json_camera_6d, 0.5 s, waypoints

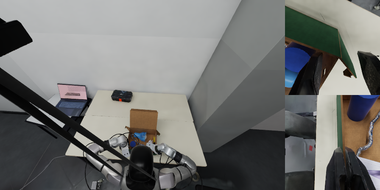R 32 457 873, -72 44 54, 9 -71 70, 3. L -139 438 882, 0 69 72, -94 24 -23, 46. Camera 1034, 0 -69 -72
{"right": {"position": [0.032, 0.457, 0.873], "rotation": [-0.688, -0.550, -0.473, 0.090, -0.712, 0.697], "gripper": 0.003}, "left": {"position": [-0.139, 0.438, 0.882], "rotation": [0.330, 0.681, -0.653, -0.944, 0.239, -0.227], "gripper": 0.046}}

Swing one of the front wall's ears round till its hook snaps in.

{"right": {"position": [0.032, 0.457, 0.873], "rotation": [-0.692, -0.556, -0.460, 0.101, -0.706, 0.701], "gripper": 0.000}, "left": {"position": [-0.135, 0.430, 0.891], "rotation": [-0.022, 0.723, -0.691, -1.000, -0.015, 0.016], "gripper": 0.018}}
